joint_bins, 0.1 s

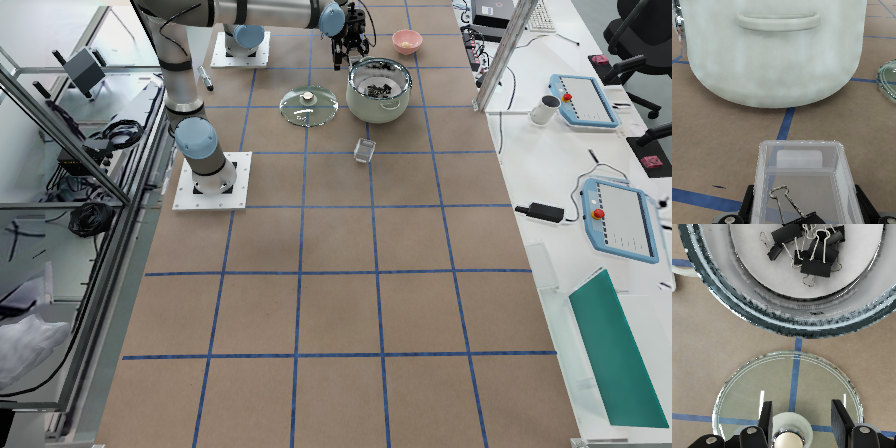R joints 118 -79 98 -110 -91 23, 431 5 196, 0 0 -100, 10 -100 0, 44. L joints -62 -118 -125 -56 32 123, 519 240 26, 18 -87 -45, -98 -20 0, 64. Camera 429 -1113 1015, 0 48 -88, 100 0 0

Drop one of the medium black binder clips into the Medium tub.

126 131 119 134 128 126 126 127 136 126 128 126 121 70
